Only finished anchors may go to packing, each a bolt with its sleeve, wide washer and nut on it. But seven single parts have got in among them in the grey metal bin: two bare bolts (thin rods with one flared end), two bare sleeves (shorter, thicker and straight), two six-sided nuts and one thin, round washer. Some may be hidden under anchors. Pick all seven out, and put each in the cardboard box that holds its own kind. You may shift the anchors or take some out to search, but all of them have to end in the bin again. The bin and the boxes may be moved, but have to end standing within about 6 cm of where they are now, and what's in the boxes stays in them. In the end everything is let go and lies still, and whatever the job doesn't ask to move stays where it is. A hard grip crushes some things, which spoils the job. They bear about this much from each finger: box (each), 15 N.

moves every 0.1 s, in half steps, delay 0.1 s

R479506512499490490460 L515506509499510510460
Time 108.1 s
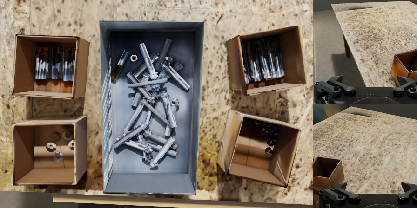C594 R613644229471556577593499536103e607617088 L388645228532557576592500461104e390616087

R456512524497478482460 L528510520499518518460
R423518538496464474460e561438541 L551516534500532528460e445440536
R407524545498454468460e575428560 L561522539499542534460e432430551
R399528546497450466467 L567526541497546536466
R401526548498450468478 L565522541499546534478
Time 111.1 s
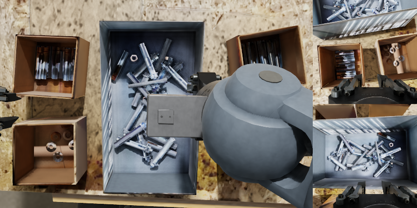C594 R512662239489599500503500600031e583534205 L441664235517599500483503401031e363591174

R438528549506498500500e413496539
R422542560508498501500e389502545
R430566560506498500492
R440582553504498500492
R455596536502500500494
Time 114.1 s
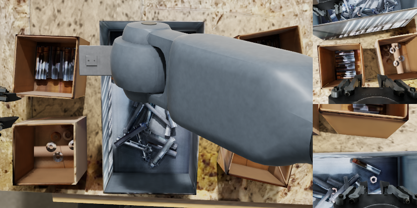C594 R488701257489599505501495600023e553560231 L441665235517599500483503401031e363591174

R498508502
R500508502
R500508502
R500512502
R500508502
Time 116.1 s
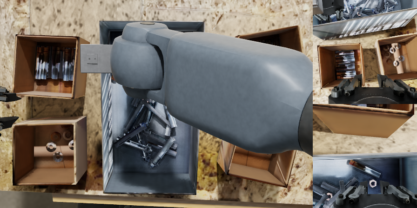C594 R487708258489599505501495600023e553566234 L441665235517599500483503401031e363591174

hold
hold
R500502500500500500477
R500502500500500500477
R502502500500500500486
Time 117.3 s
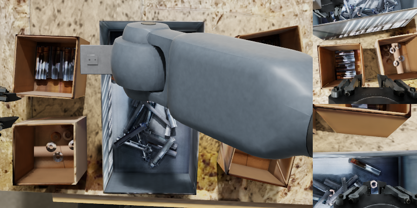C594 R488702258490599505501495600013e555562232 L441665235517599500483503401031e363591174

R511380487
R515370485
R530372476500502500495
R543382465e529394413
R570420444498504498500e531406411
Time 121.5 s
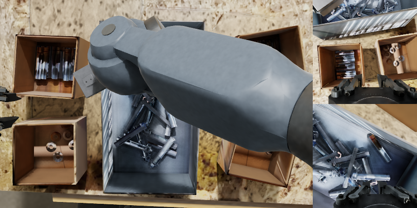C594 R496703259509599505453500589015e551565233 L441665235517599500483503401031e363591174

hold
hold
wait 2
R504476494
R507448489
R507408487
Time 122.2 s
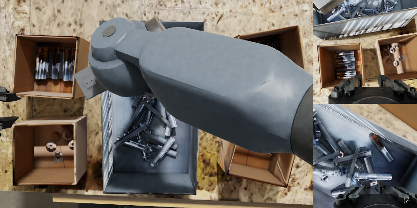C594 R497700258510599505453500588015e552563232 L441665235517599500483503401031e363591174

R507388485
R509378481
R512378477500496502490
R531396465500486502490
R547412454498478502490
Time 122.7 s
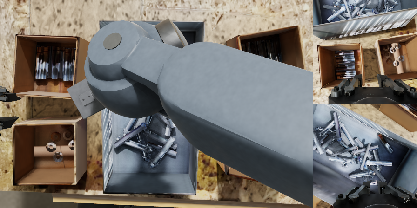C594 R501674253509599505452501588015e561545223 L441665235517599500483503401031e363591174

R547448454496480502490
R538474467498484502490
R523492480500490500490
R507496491
hold
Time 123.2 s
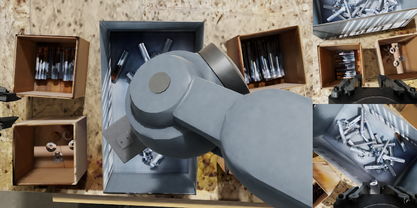C594 R510664245507600504441501580015e572537213 L441665235517599500483503401031e363591174

hold
R498496502
R498496502
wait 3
R519500484498490500490
R542502467496478502490
R574506442494468502490
R592508425494460502490
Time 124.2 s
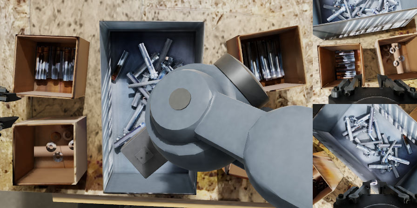C594 R515664241506600504432501573015e578536209 L441665235517599500483503401031e363591174

R600508416492456503490
R598508414492454503490
R598516416494456502490
R594526416494458502490e616546419
R573560430494468502490e591562459
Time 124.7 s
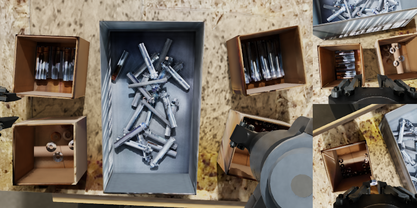C594 R539666223502600502408501539015e602537194 L441665235517599500483503401031e363591174

R552590446494476504490
R529612462494488502490
R512620477
R505608486
R505592492
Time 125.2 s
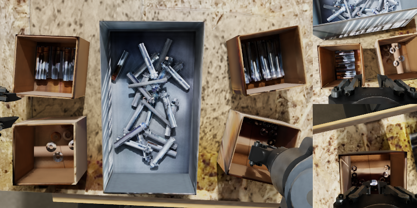C594 R548690215499600501403499526015e612552197 L441665235517599500483503401031e363591174

R506564496
R506544498e496536528
R504522502500500498515e501522512
R502508502500500500515
R502500502500500500512
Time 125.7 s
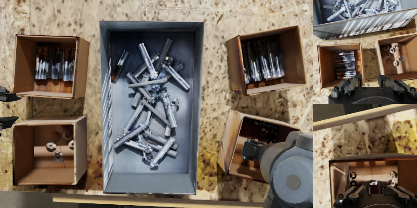C594 R548702214500600500403500525020e609560207 L441665235517599500483503401031e363591174

hold
hold
hold
hold
hold
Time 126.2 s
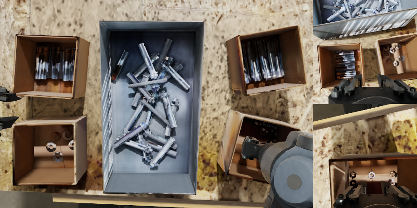C594 R549702214500600500403500525028e610559205 L441665235517599500483503401031e364590176

hold
R500476500 L527502510504518506500
R500452500 L554504520509538511500
R496418502 L587504529509562517500
R494396500 L603504534510574521500e586430646
R495388510 L613504539508580525500e616412651
R499390514e535474413 L606502542506578528500
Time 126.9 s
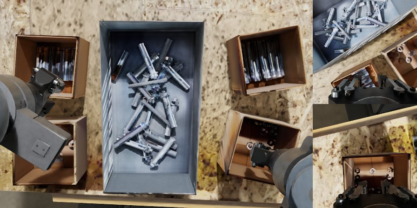C594 R549685214500600498403501526028e614552194 L460666242505600502440505420031e377582199

R508416531e529490436 L604506544502578526490
R516444545 L604510544500578526490e660436596
R518474545 L585530539496576528492e660442576
R515494535 L565544541494576531500
R507502515 L529582534490572529500
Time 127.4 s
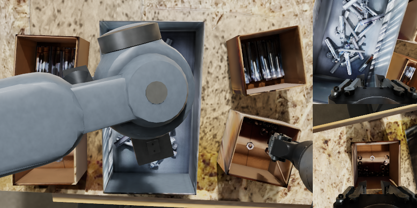C594 R552670221500600500403500525028e619548182 L485670251483598507403485482021e414568226

R502502506 L506610524488568527500e603520534
L485614511486554523500e582520524
L479598512488546521500
L481570510491530515500
L490548501493518509500
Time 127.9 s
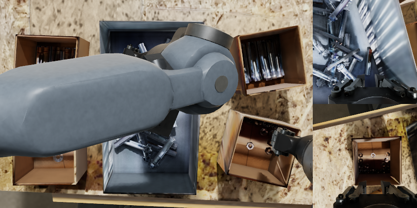C594 R553670223500600500403500526028e619548182 L485694256468594510412466534021e435574234

L496520502498508504500
L498508500
hold
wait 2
L498504502
L496508502
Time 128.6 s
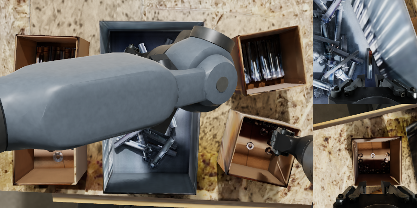C594 R553670223500600500403500525028e619548182 L485698257466593510415464540021e438577235

L496510500
L496510500
L496508500
L494508502
L494510502
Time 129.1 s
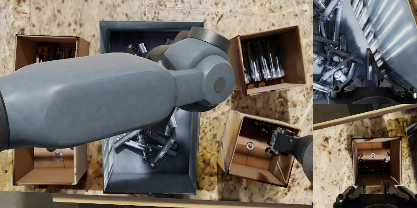C594 R553670223500600500403500525028e619548182 L484700257465593510416464540021e438578235

L494510502
L496510500
L494510502
L494510502
L494508502
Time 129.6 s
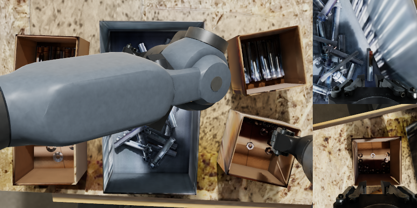C594 R553670223500600500403500525028e619548182 L483702257465593510416464540021e437580236

L496508500
L494510500
L494510500
L494510502
L496510502
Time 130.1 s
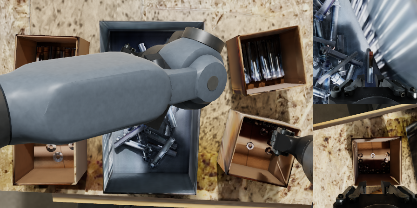C594 R553670223500600500403500525028e619548182 L482704257465593510416464540021e437581236

L494510502
L494510502
L494508502
L494508500
L494510500
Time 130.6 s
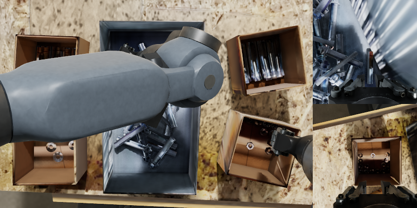C594 R553670223500600500403500525028e619548182 L481706258465593510416464540021e437582236

L496508500
L500500500
hold
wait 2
L500502500500500500480
L498504500500500500480
